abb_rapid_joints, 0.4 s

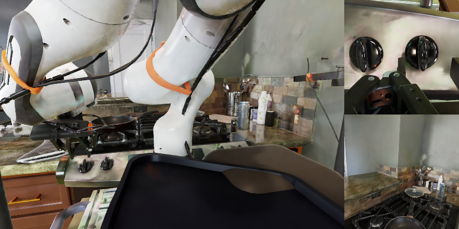R joints 15 -58 86 -168 62 137 39, 135 298 40, 33 -2 -95, 1 100 -2, 50. Camera -488 90 295, 96 -18 -20, -18 -98 -2
MoveAbsJ [14.7,-57.9,86.0,-167.7,62.1,137.0,39.1], vmax, fine, tool0;
g_MoveTo 50.1;

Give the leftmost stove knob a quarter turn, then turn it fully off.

MoveAbsJ [10.4,-56.1,91.6,-167.2,67.3,140.5,36.0], vmax, fine, tool0;
g_MoveTo 49.6;
